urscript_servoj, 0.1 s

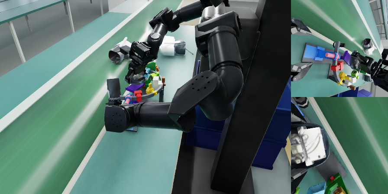R joints -62 -26 94 -108 -138 -26 -89, 389 -20 161, 20 -12 -97, -49 -87 1, 94. L joints 25 75 -3 -105 42 -1 -49, 359 301 201, 26 -79 -55, -94 -33 3, 64. Camera 52 989 788, 21 -79 -57, -97 -26 0
servoj([-1.0896, -0.4458, 1.6474, -1.8922, -2.4030, -0.4498, -1.5610]) # right
rq_move(31) # right
servoj([0.4414, 1.3158, -0.0439, -1.8245, 0.7313, -0.0212, -0.8616]) # left
rq_move(103) # left

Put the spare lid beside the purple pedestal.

servoj([-1.0853, -0.4298, 1.6502, -1.8817, -2.4021, -0.4622, -1.5680]) # right
rq_move(60) # right
